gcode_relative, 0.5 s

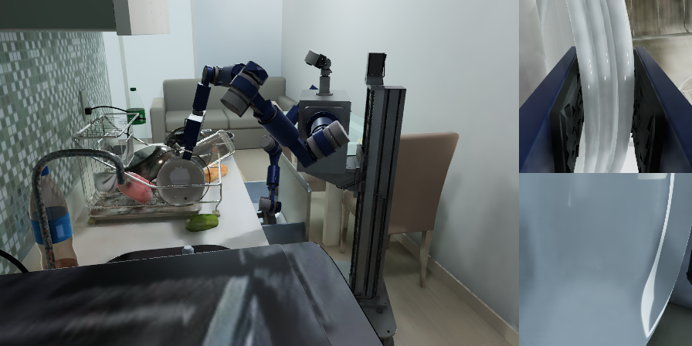R 282 -339 -352, 35 -74 -57, 24 -52 82, 75. L 456 299 162, 29 0 -96, 17 -99 5, 16. Camera 37 1488 573, 13 -93 -34, -99 -14 0

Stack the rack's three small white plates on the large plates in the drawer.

T1 G91 G1 X-2.8 Y8.3 Z4.9 A0.1 B0.0 C0.0 S75.6
T2 G91 G1 X0.6 Y-0.6 Z5.7 A0.0 B-0.3 C0.6 S0.0
